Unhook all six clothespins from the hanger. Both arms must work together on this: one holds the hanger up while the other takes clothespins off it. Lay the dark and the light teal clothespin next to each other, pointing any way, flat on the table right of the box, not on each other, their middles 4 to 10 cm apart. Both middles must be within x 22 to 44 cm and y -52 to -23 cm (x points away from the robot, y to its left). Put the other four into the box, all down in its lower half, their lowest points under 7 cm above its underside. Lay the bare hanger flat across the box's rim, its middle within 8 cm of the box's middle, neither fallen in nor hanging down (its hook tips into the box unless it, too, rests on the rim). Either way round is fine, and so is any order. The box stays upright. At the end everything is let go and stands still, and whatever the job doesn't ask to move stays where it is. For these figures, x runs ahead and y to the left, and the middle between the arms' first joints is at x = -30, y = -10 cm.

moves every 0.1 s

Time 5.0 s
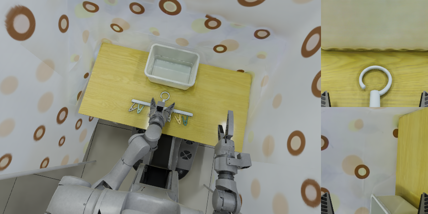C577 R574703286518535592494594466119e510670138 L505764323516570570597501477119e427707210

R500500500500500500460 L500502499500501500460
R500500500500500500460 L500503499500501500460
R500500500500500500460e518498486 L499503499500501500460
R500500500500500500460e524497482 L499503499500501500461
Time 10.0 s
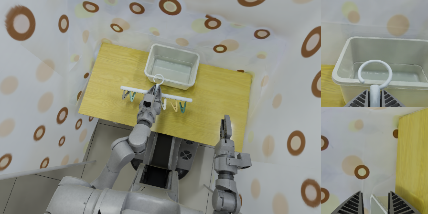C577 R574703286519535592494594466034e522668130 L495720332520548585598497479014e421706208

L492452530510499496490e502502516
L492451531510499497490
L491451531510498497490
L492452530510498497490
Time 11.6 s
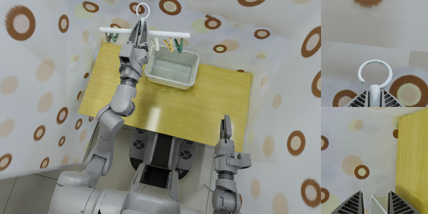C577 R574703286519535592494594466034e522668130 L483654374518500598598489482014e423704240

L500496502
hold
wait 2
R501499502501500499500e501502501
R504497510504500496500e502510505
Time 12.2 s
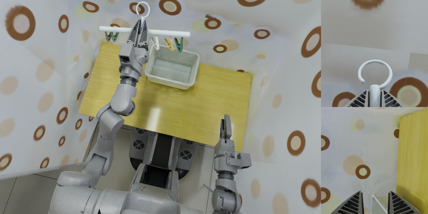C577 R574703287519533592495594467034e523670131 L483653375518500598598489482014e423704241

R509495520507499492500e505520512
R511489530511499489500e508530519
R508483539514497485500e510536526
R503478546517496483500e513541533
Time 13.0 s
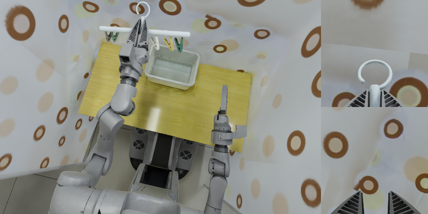C577 R569686320507481598542590514034e532697157 L483653375518500598598489482014e423704241

R454466553520486475500e522533563
R449469548519485475500e522527565
R444474543517484476500e521520565
R444481536515484477500e520514562
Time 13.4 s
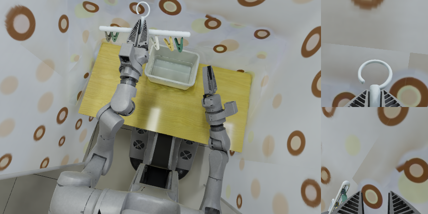C577 R547676338475460588562563546034e540706181 L483653375518500598598489482014e423704241

R448487529513485479500e519508557
R455493523510487482500e517504550
R465496518508489485500e514501541
R476498513506492488500e510499532
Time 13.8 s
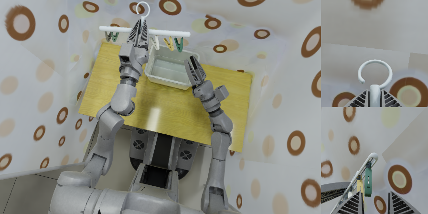C577 R529674345450458576564541565034e546708198 L483653375518500598598489482014e423704241

R487499508503495493500e506499520
R495499504501498497500e503499509
R498501503
R499502502
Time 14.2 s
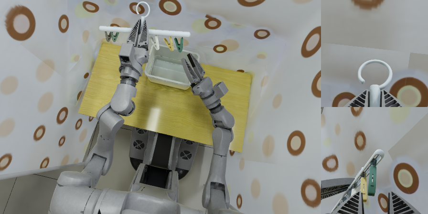C577 R527673346446458573564537568034e548708202 L483653375518500598598489482014e423704241

R499502502
R499502501
R499502501
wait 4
R498498502501500502500
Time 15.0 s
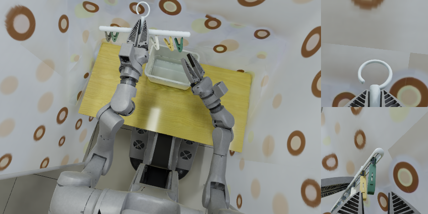C577 R527674347446458573564537568034e547708203 L483653375518500598598489482014e423704241

R496496503501500503500
R494492505502500506500
R493490507503500508500
R493488508503500510500
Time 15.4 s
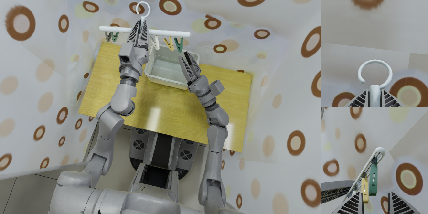C577 R524672349449453572560540569034e543707206 L483653375518500598598489482014e423704241

R494487508503500510500
R495487508502500507500
R496487509502501505500
R497488509501501503500
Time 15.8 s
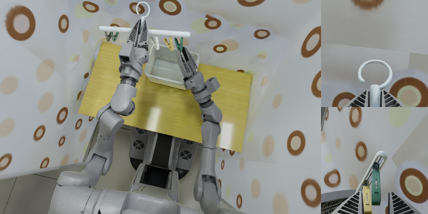C577 R521668352453447571557543570034e539706210 L483653375518500598598489482014e423704241

R497489510
R498491508
R498493506
R499497503500500500495
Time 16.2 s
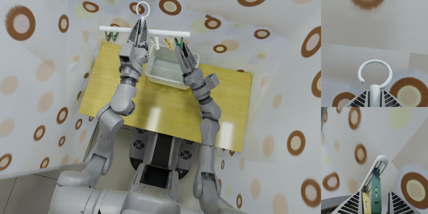C577 R520665355454447571557543570034e538706212 L483653375518500598598489482014e423704241

R499499501500500500495
R500500501500500500495
R500500501500500500495
R500499500500500500495
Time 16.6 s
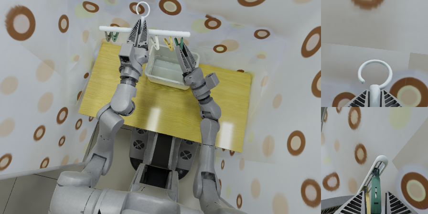C577 R520665355453447571557543570026e538706212 L483653375518500598598489482014e423704241

R500499500500500500495
R500500500500500500495
R500500500500500500495
R500500500500500500495
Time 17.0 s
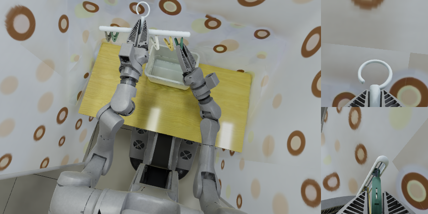C577 R520665355453447571557543570018e538706212 L483653375518500598598489482014e423704241

R500500500500500500495
R500500500500500500495
R500500500500500500495
R500500500500500500495
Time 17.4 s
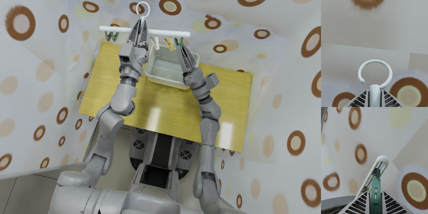C577 R520665355453447571557543570014e538706212 L483653375518500598598489482014e423704241

R500500500500500500495
R500500500500500500495
R500500500500500500507
hold
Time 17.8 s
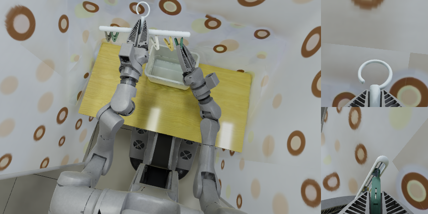C577 R520665355453447571557543570014e538706212 L483653375518500598598489482014e423704241

hold
hold
R501500500499503498500
R502500500499505496500
R503501499498508493500
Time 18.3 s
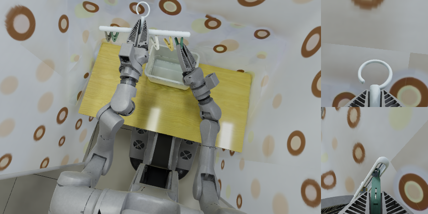C577 R520665356455450573562541567014e538706210 L483653375518500598598489482014e423704241

R504501498498510490500
R505500497498511489500
R504500497497511490500
R504500497497511490500
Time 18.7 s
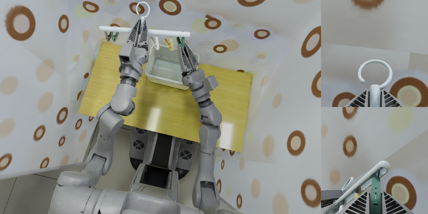C577 R522664356460459582578532554014e537707202 L483653375518500598598489482014e423704241

R503501497497510489500
R504500497497509490500
R504499497496509491500
R503498498495506493500
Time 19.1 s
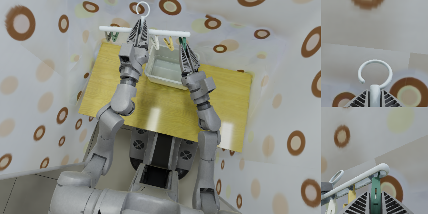C577 R523664355466469589588523542014e537707197 L483653375518500598598489482014e423704241

R503498498494502495500
R503497498494501495500
R505496498494502495500
R506495499494503495500
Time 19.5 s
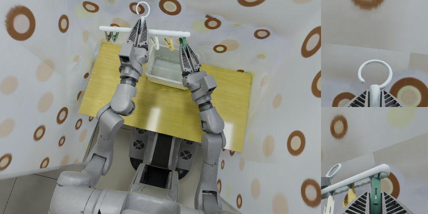C577 R524663354466479592590521538014e539708196 L483653375518500598598489482014e423704241

R506495499495502495500
R505496500497505493500
R505496501499508490500
R501497500500508489500
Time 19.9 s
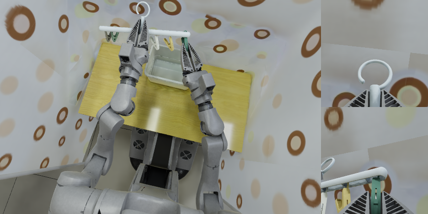C577 R525662355471486595594514531014e541708196 L483653375518500598598489482014e423704241

R502499500501509489500
R502499500502510488500
R502499499503510488500
R502498499503510489500
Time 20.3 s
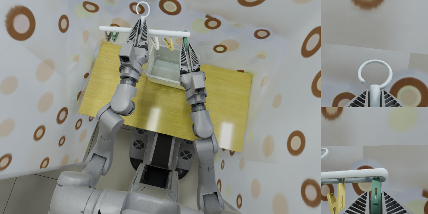C577 R526662355483488598598496517014e542708194 L483653375518500598598489482014e423704241

R503499500502510489500
R503499500502510489500
R503499500502510488500
R502500500502510489500
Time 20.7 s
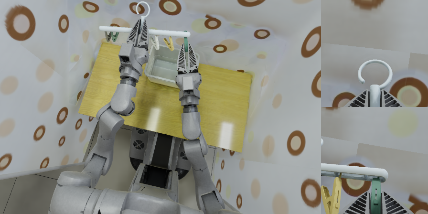C577 R526662354497487599597478500014e542708193 L483653375518500598598489482014e423704241

R502500501502509490500
R502502499501505493500
R502503498500503497500
R501503498
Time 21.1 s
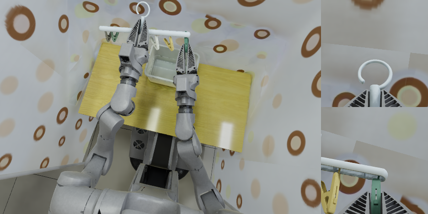C577 R527663354502485599595470493014e543708193 L483653375518500598598489482014e423704241

R500504497
R501506496
R500505496
R500503497
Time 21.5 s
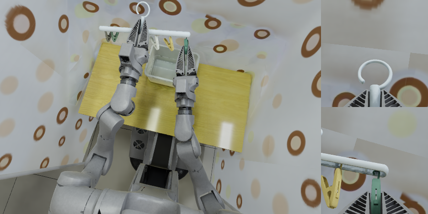C577 R527664353503486599595470493014e543708191 L483653375518500598598489482014e423704241

R500503497
R500503496
R500504496
R500504496
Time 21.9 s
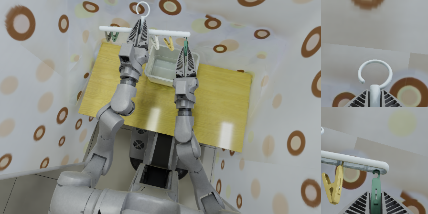C577 R527665352503486599595470493014e543708190 L483653375518500598598489482014e423704241

R500504496
R500504496
R500504496
R500504495
